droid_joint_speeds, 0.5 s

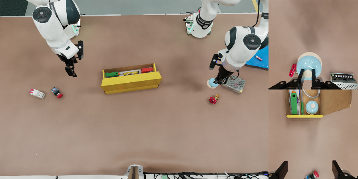R joints -9 -13 33 -136 6 133 -77, 460 -315 251, 14 3 -99, 98 14 14, 90. L joints -24 -2 20 -142 6 144 110, 488 511 151, 5 4 -100, -88 47 -3, 19. Camera 875 20 1044, -35 -1 -94, 0 100 -1

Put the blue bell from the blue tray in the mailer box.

[0.00, 0.00, 0.00, 0.00, 0.00, 0.00, 0.00, 0.00, -0.28, 0.06, -0.29, 0.02, 0.10, 0.08, 0.04, 1.00]
